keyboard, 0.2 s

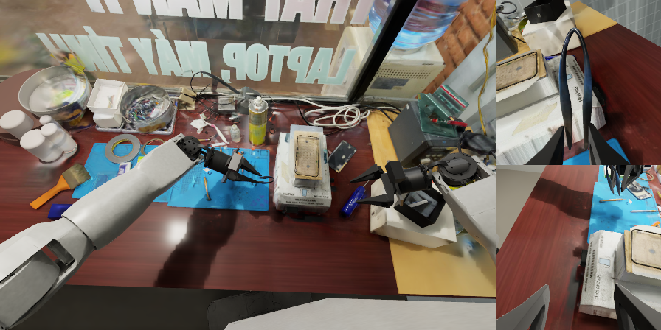R 288 599 242, -87 49 -4, -7 -4 100, 53. L 25 653 306, 90 36 -26, -36 26 -90, 20. Base. Head -12 62. Camera 818, 0 88 47, 100 0 0

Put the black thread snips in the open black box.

R> a26 r3 w1 k1 e1 j7 L> d24 r6 s16 k6 q5 l5 x20
